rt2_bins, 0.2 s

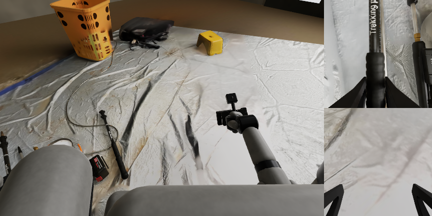R 600 -278 132, 76 -13 -64, 1 -98 20, 89. L 260 609 113, 38 31 -87, 65 -76 1, 24. Base. Camera 63 61 738, 70 0 -72, -1 -100 0

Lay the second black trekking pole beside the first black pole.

0 128 128 128 128 128 128 2 158 97 129 129 128 123 255 128 128 128
